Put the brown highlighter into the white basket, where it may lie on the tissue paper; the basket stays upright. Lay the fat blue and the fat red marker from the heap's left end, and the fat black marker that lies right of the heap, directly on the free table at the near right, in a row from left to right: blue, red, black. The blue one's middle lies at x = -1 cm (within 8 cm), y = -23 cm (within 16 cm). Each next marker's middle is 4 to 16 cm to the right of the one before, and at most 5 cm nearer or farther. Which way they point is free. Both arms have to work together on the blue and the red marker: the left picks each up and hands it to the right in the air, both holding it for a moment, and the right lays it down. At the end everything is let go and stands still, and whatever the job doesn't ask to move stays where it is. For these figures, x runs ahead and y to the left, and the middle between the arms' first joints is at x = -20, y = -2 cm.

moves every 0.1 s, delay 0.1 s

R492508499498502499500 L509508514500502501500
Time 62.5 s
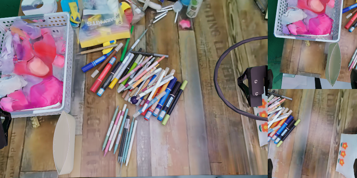C572 R564606292491589544598501518098 L430604269492589545599501517098

R485516499497505499500 L519515528500505501500
R476526498494510497490 L530525544499509502490
R472529497493516496490 L534531552498510503490
R471532496491522495485 L537535556497512504485
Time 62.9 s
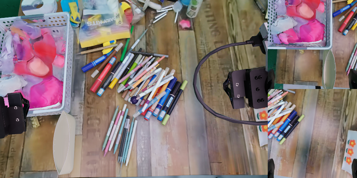C572 R557613290493592538599500517091 L438609279496589546600502506091

R472535498489527493489 L537535556498513505490
R472539500488531492484 L537534556498515506485
R472540499487533491489 L537534556498518506489
R471539498488534492485 L537531559499520507485
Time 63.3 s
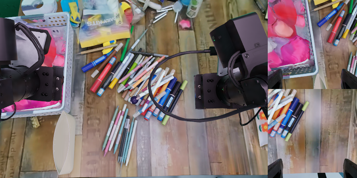C572 R545625288506597522600494499071 L452623299500590543599506488072

R469537499489533492490 L538523563502522507489
R467534501492532493485 L539519564504523507485
R465531503493530494489 L540519565504523507489
R465533502494527495484 L541522565503522506485
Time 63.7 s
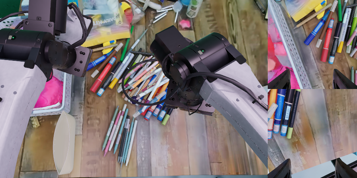C572 R535641286521598499594479474051 L465636318504592539593510466052

R464536501493524496489 L542525565503522505489
R469537499495519498485 L541531559503520505485
R473536499498514499489 L541536555503518504489
R481529500501509500490 L534540539502513503490
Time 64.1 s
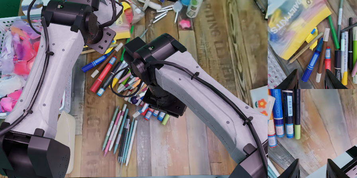C572 R526654285527595484585469458031 L477647339507592539584516447032

R489526497500505500494 L527542526502508501494
R495521496500503499500 L516530514502505500500
R496516496 L509517509503503500500
R497509497 L505510503
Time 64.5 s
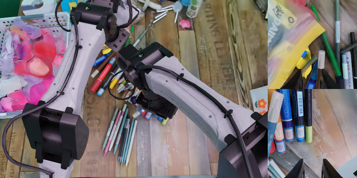C572 R522662285525595484583470453023 L485661347509592539579517441024

R498506498 L504507499
R498504499 L504500501
R498504499 L504498502
R498504500 L504498502
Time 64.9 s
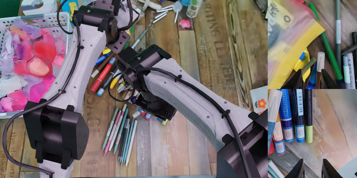C572 R522663284525595484583470453023 L485664347509592538578517440024

R498504500 L504498502
R498503499 L503499501
R499502499
hold
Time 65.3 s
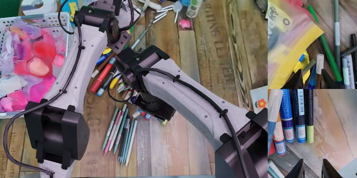C572 R521663284526595484583470453023 L486664347509592538578518440024

L500498500
L500497500
L500497500
L500496501
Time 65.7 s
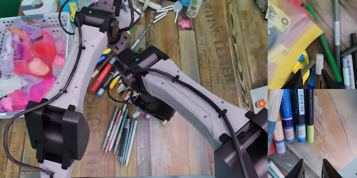C572 R521664284526595484583470453023 L486664347509592538578518439024

L500496501
L500496501
L500496501
L500497501
L500496501
L500496501
L500496501
L500496501
L500497501
L500496501
L500497501
L500497501
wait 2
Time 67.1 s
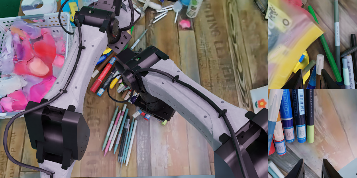C572 R521664284526595484583470453023 L486664347509592539578518439024

hold
hold
R500503500 L501503500
R500506499 L501505501500502501500
R500507499 L501507501
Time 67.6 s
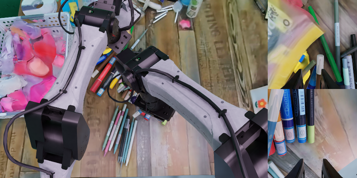C572 R521664284526595484583470452023 L486663347509592539578518439024

R500507498 L502510502500503501500
R499507498 L503512502500503501500
R499506498 L503514502499503501500
R499507498 L503518501498504502500
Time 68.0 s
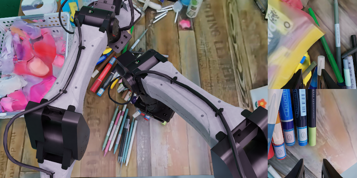C572 R521667284526595484583470453023 L486663348509591540576519438024

R499507498 L503520501498504502500
R499507498 L504523501498504502500
R499507498 L503528499496503502500
R499507499 L503531498495502502500
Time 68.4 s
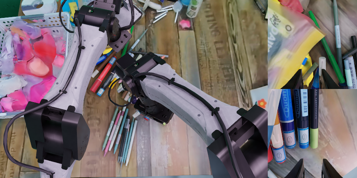C572 R521669283526595484583470453023 L487662349510591541574521436024

R500506499 L502532498495501502500
R500507499 L501533497495501501500
R500508499 L501532497495501501500
R500507499 L501533496494501502500
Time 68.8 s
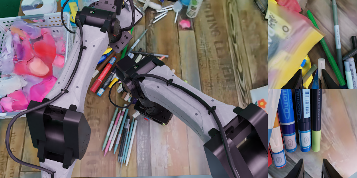C572 R521672283526595484583470453023 L487664349510591541573521435024

R500507499 L500534494493500502500
R499507499 L500533495494500501500
R499506499 L501529495494500501500
R500504499 L500528495495500501500
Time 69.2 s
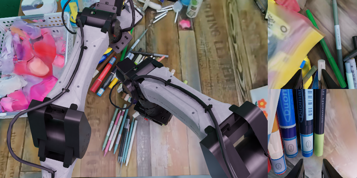C572 R521674283526595484583470453023 L487665349510591540573521435024

L500527496495500501500
L500528495495500501500
L500527495495500501500
L500521495495500501500
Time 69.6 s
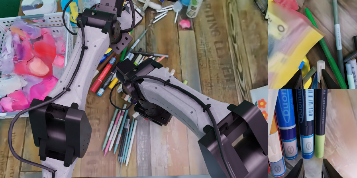C572 R521675283526595484583469453023 L487668349509592539573520435024

L501511497
L501502499
L501495501
L500494502
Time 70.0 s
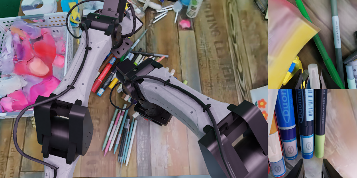C572 R521675283526595484583469453023 L487673347508593535573518434024

L500494502
L501494503
L500495502
L500497501
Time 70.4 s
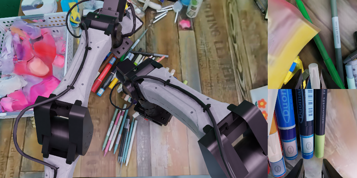C572 R521675283526595484583469453023 L487673348508593535573518434024

L500498501
L500498501
hold
hold
hold
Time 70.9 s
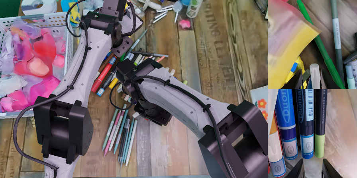C572 R521675283526595484583469453023 L487672348509593536573519434024

R499502499 L499502499
R497504499 L499504498499500500500
R498506499 L499507497
R499508499 L499510496498500501500
R500507499 L498512496
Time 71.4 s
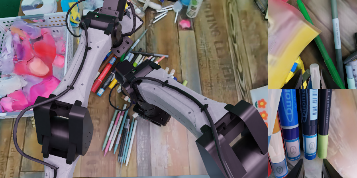C572 R520677283526595484583470453023 L487672348509593536573519434024

R500507499 L498514495497500501500
R500508499 L498517495496500501500
R500507499 L498518494496500501500
R500505499 L498517495496500501500
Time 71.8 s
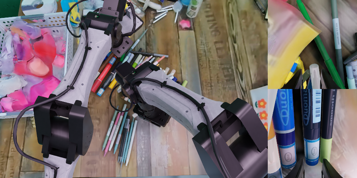C572 R521679283526595484583470453023 L487673348509593536573519434024

R500502500 L498515495497500501500
L498513496497500501500
L498513495497500501500
L499512496497500501500
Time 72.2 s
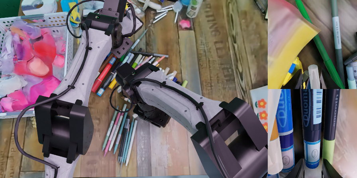C572 R521680283526595484583469453023 L487674348508593535573518434024

L498512496497500501500
L498511496
L499507497
L499504497
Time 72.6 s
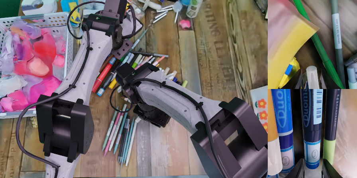C572 R521680283526595484583469453023 L487676347508594533573517433024

L499503498
L499502498
hold
hold
